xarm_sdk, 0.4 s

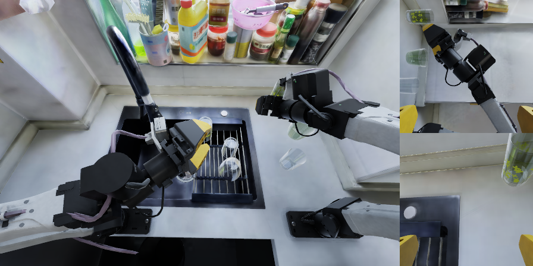R 359 -192 141, 72 10 -69, 1 -99 -13, 86. L 151 53 270, 63 -77 0, 1 0 100, 85. Camera -20 59 584, 51 1 -86, 2 -100 0
right.set_servo_cartesian([358.6, -192.4, 141.4, -169.1, -45.5, -7.4])
right.set_gripper_position(780)
left.set_servo_cartesian([150.9, 52.5, 269.6, 90.2, 0.3, 39.4])
left.set_gripper_position(765)

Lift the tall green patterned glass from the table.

right.set_servo_cartesian([406.9, -226.6, 140.5, -174.2, -46.8, -2.5])
right.set_gripper_position(778)
left.set_servo_cartesian([150.9, 52.5, 269.7, 90.2, 0.3, 39.4])
left.set_gripper_position(756)
